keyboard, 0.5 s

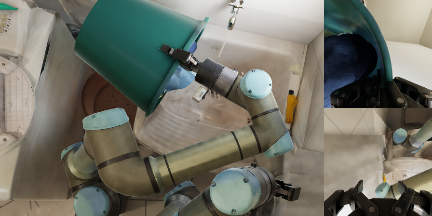R 241 1020 36, 40 91 9, -88 36 29, 88. L 11 1220 419, -86 1 51, -7 -99 -8, 6. Camera 1895, 0 98 20, 100 0 0

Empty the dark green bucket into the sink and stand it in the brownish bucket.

L> d13 f4 s13 i3 e1 j4 x6
